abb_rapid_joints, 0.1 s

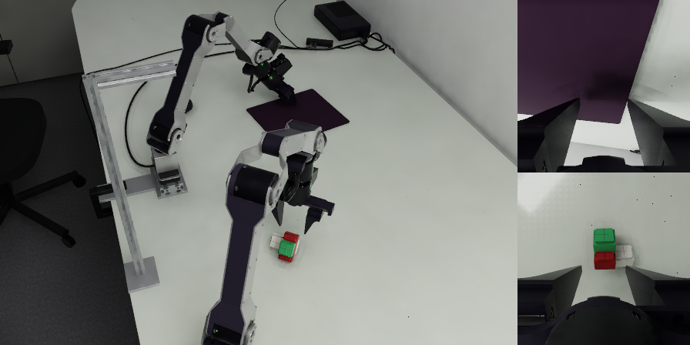R joints 47 113 81 -63 0 1, 228 -39 87, -6 -7 -100, -74 68 0, 57. L joints 35 127 75 -6 21 19, 443 525 15, 61 -1 -79, -14 98 -12, 53. Camera -88 -726 955, 24 69 -68, 95 -32 0
T_ROB_R: MoveAbsJ [47.3,113.1,80.6,-62.5,0.0,0.6], vmax, fine, tool0;
T_ROB_R: g_MoveTo 57.0;
T_ROB_L: MoveAbsJ [34.8,127.1,74.9,-5.8,21.1,18.9], vmax, fine, tool0;
T_ROB_L: g_MoveTo 53.0;

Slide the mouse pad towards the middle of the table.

T_ROB_R: g_MoveTo 55.7;
T_ROB_L: MoveAbsJ [30.3,126.1,72.0,-5.2,21.0,18.4], vmax, fine, tool0;
T_ROB_L: g_MoveTo 52.3;
